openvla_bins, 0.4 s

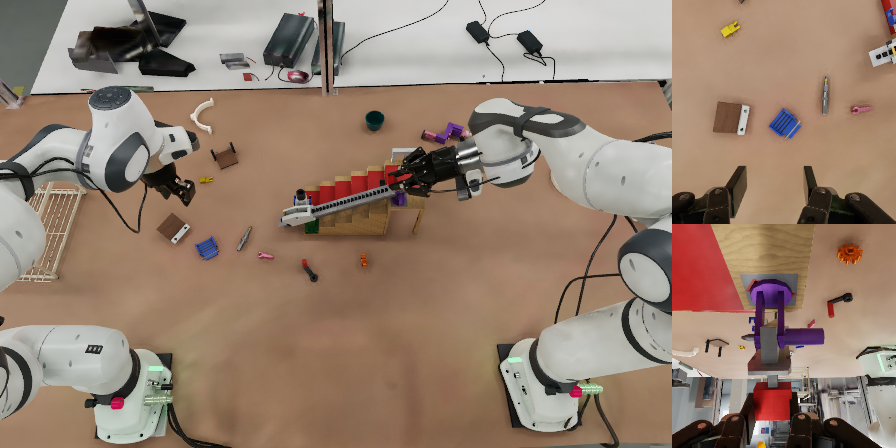R 147 -109 1104, -86 25 45, 3 90 -44, 30. L -387 -64 1060, 1 44 90, 94 30 -16, 51. Camera 1206, -1 -44 -90

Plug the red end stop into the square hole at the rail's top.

132 131 134 128 129 129 0 128 128 128 128 128 128 151
